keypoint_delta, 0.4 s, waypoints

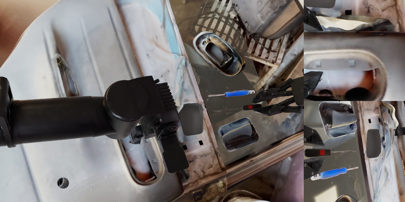R 332 790 284, -73 68 -3, -4 1 100, 25. L 0 764 182, -9 100 1, -94 -8 -32, 78. Camera 889, 0 94 35, 100 0 0

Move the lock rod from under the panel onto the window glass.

R503474501500500494499500504 L503480499495498498505500502
